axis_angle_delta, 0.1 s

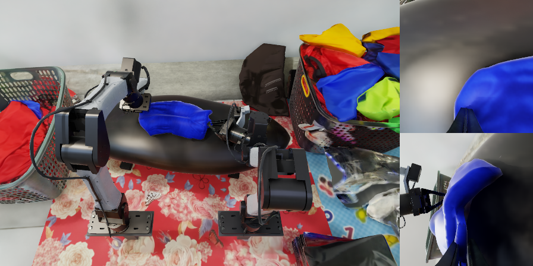R 310 -90 323, 56 80 -22, 11 -33 -94, 9. L 396 176 303, 33 -3 -94, -10 -99 -1, 0. Camera -190 -48 1046, 54 0 -84, 0 -100 0

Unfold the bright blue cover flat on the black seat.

right position: 0.0 0.0 0.0; gripper: 0.0
left position: 0.0 -0.1 0.3; rotation: -0.20 -0.98 -0.03 0.4; gripper: 3.4
